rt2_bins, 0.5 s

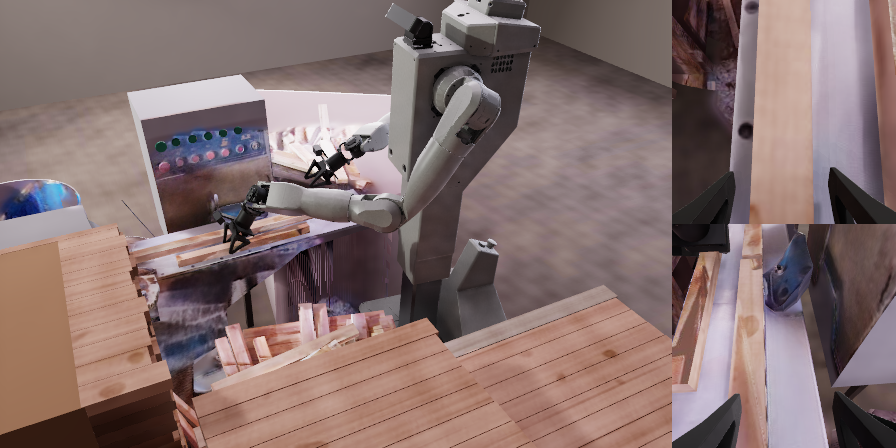R 388 -214 128, 86 4 -51, 5 -100 1, 56. L 725 -40 23, 58 9 -81, 15 -99 0, 56. Base. Head 3 58. Camera 861 1638 1240, -24 -79 -56, -96 30 0

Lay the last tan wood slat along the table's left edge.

0 128 128 128 128 128 128 95 126 126 139 129 128 127 92 128 128 128 128 128
